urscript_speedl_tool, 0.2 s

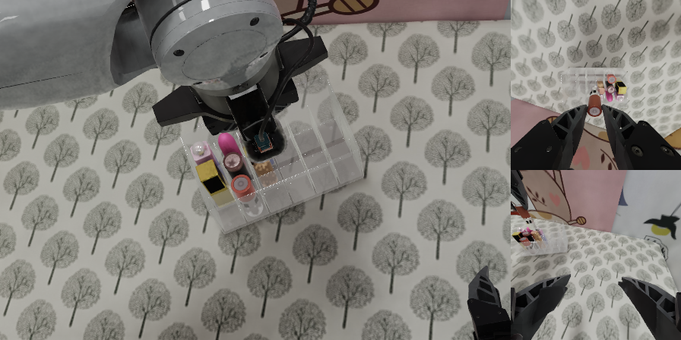R 115 581 178, -8 58 81, 99 -2 12, 79. L -119 542 342, -7 97 23, -95 0 -32, 21. Camera 713, -19 87 45, 98 21 0

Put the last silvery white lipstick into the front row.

speedl(in_tool([0.000, 0.000, 0.000, 0.00, 0.00, 0.00]), a=5) # right
rq_move(0) # right
speedl(in_tool([0.048, 0.045, 0.031, -0.01, 0.01, 0.01]), a=5) # left
rq_move(255) # left
